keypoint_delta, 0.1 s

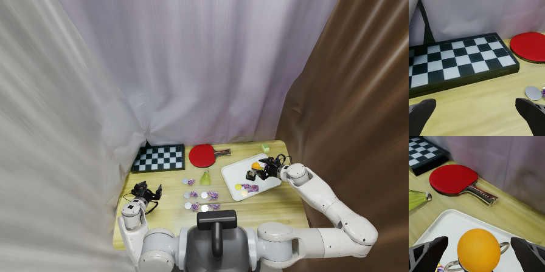R 278 1139 542, -58 62 53, 67 0 74, 66. L -286 1167 449, 18 57 80, 98 0 -22, 82. Camera 1319, -1 84 54, 100 1 0

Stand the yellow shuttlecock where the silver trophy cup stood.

R486452504497500495505504500 L500500500504500499496500501
